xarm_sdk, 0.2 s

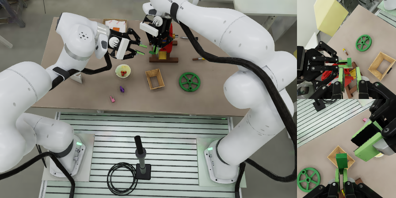R 386 -37 236, -44 15 -88, 48 87 -9, 9. L 356 22 282, 8 -84 -53, -72 32 -61, 27. Camera -204 -17 1076, 38 0 -92, 4 -100 1
right.set_servo_cartesian([385.9, -36.8, 236.1, -174.0, -27.2, 148.4])
right.set_gripper_position(84)
left.set_servo_cartesian([356.4, 22.4, 281.9, -131.0, -35.6, -147.8])
left.set_gripper_position(265)

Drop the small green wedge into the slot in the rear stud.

right.set_servo_cartesian([385.1, -37.4, 237.5, -174.0, -27.3, 148.5])
right.set_gripper_position(5)
left.set_servo_cartesian([356.2, 22.4, 281.0, -131.0, -35.6, -147.6])
left.set_gripper_position(257)
